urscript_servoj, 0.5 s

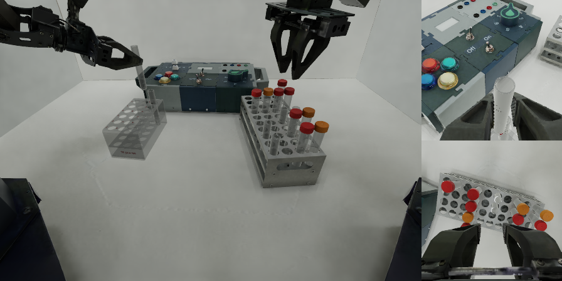R joints 32 -2 31 -2 60 103, 271 -128 182, 2 2 -100, -94 -35 -3, 29. L joints 7 5 51 80 -53 -36, 366 180 176, 53 -73 -43, -81 -59 -1, 13. Camera -117 8 313, 80 2 -60, 1 -100 -2
servoj([0.5618, -0.0384, 0.5331, -0.0403, 1.0503, 1.8021]) # right
rq_move(145) # right
servoj([0.1182, 0.0953, 0.8857, 1.4042, -0.9180, -0.6313]) # left
rq_move(203) # left

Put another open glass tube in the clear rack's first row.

servoj([0.5395, 0.0236, 0.5704, -0.0409, 0.9908, 1.8612]) # right
rq_move(144) # right
servoj([0.1316, 0.1406, 0.8895, 1.3683, -0.9298, -0.5775]) # left
rq_move(255) # left
